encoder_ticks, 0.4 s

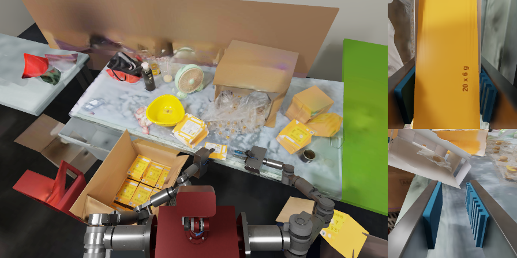R joints 145 -45 1 64 1 40 -121, 506 -226 36, 44 86 -26, 89 -45 0, 21. L joints -104 -109 155 -84 29 54 40, 496 -86 60, 71 -53 -46, -49 10 -86, 36. Camera -148 -14 1264, 56 2 -83, 0 -100 -3
3702,1534,2061,2777,2059,2504,673,21,862,803,3811,1089,2376,2660,2507,36

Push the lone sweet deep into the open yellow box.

3702,1534,2061,2777,2059,2504,673,20,861,803,3811,1088,2375,2663,2508,32
